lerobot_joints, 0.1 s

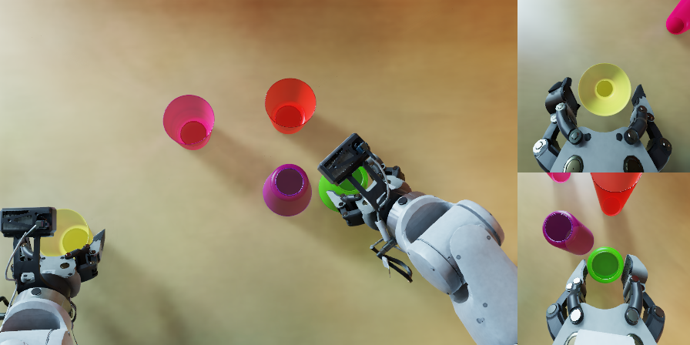R joints -75 -54 63 -102 -57 -10 49, 440 -150 70, 51 43 -75, 65 -76 0, 64. L joints 101 -51 -70 -116 57 30 -33, 377 272 68, 71 0 -70, 0 -100 0, 98. Camera 226 -5 1174, 21 -1 -98, -5 -100 0
{"right_j1.pos": -75.2, "right_j2.pos": -54.1, "right_j3.pos": 62.8, "right_j4.pos": -102.1, "right_j5.pos": -56.7, "right_j6.pos": -10.3, "right_j7.pos": 49.0, "right_grip.pos": 53, "left_j1.pos": 101.1, "left_j2.pos": -51.3, "left_j3.pos": -69.9, "left_j4.pos": -115.8, "left_j5.pos": 57.2, "left_j6.pos": 29.6, "left_j7.pos": -33.3, "left_grip.pos": 81}

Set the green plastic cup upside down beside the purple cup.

{"right_j1.pos": -75.3, "right_j2.pos": -54.1, "right_j3.pos": 62.9, "right_j4.pos": -102.3, "right_j5.pos": -56.7, "right_j6.pos": -10.3, "right_j7.pos": 49.0, "right_grip.pos": 70, "left_j1.pos": 101.5, "left_j2.pos": -51.3, "left_j3.pos": -70.1, "left_j4.pos": -115.7, "left_j5.pos": 57.1, "left_j6.pos": 29.4, "left_j7.pos": -33.0, "left_grip.pos": 46}
